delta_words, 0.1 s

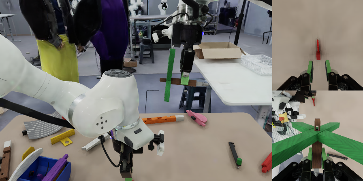R 144 248 575, -12 93 -35, 13 37 92, 21. L -33 513 457, 5 100 -1, -4 0 -100, 29. Camera 567, -1 44 90, 100 2 0

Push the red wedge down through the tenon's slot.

R right 0 close 21 L right 0 tipaway 0 close 1
